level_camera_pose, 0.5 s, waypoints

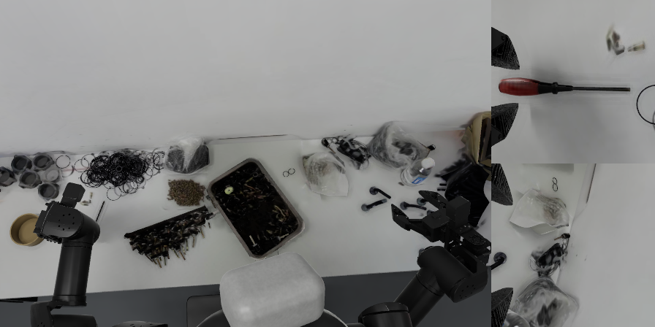R 467 1118 328, -35 58 74, 91 1 42, 92. L -532 1292 237, -1 100 0, 97 1 -24, 40. Camera 1341, 0 93 36, 100 0 0
R617780332465558574591501542092 L367823309499600500597501476040

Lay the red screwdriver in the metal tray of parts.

L367831309500600500597500475040
